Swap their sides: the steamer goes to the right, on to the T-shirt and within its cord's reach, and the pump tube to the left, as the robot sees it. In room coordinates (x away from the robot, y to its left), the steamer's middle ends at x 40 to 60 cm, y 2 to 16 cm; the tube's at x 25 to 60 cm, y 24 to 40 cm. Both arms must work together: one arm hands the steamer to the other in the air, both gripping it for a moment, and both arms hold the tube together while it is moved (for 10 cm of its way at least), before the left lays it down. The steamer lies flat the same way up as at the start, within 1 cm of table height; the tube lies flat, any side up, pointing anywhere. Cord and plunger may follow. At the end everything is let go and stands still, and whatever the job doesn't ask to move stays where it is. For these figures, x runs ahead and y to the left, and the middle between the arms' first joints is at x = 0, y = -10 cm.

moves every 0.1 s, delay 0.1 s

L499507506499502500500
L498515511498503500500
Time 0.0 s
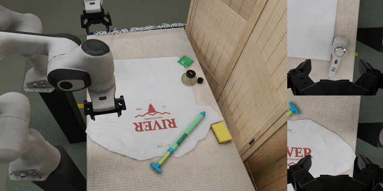C552 R473675358496600498402496479085e360588334 L448671480500600499402500480085e332589456

L497525519497505500500
L497534526496507500500
L497540530496508500500
L497542531496508500500
L497543530496509500500
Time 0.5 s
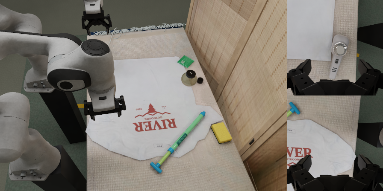C552 R473675358496600498402496479085e360588334 L447679487501600495401500486085e334588458

L497542529496509500500
L497541529496509500500
L497541529496509500500
L497541530496509500500
L496541530496509501500
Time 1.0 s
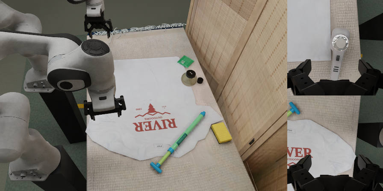C552 R473675358496600498402496479085e360588334 L445692497501599488400500495085e342585462

L497532522498507501500
L498529520498506501500
L500526518498506500500
L500524518498506500500
L501520515498504500500
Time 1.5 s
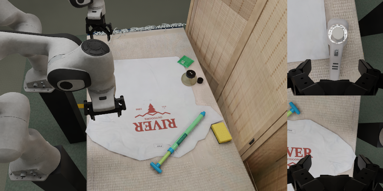C552 R473675358496600498402496479085e360588334 L443702504499599484400500503085e351582467

L502517512498504500500
L504515510498503500500
L505514509498503500500
L505513508498503500500
L505513507498503499500
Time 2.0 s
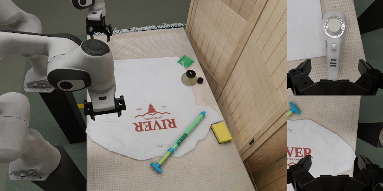C552 R473675358496600498402496479085e360588334 L442707508498599483400499506085e356581469

L505513506498503499500
L505512505498502499500
L505510504
L505507502
L506506501
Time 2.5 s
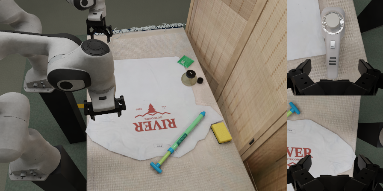C552 R473675358496600498402496479085e360588334 L442710511498598482400499508085e359581470

L506505500
L506504500
L505504500
L505504500
L505505500
L505505499
L505505499
L505505499
L505505500
L505505500
L504504500
L504503500
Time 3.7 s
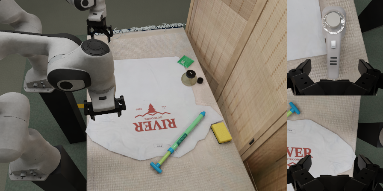C552 R473675358496600498402496479085e360588334 L442710511498598482400499509085e360581471

L504502500
L503502500
L503503500
L502503500
L502502500
L502502500
L502502500
L502502500
L502502500
L502502500
L502502500
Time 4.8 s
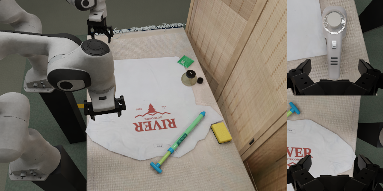C552 R473675358496600498402496479085e360588334 L443711511498598481400500509085e361581471

hold
hold
hold
hold
hold
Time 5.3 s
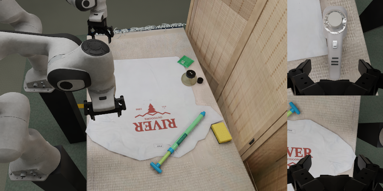C552 R473675358496600498402496479085e360588334 L443711511498598481400500509085e362581471

L500513497500500500492
L499527493500500500492
L498541489500500501486
L496550487500500501491
L495549488500501502495
L495545490
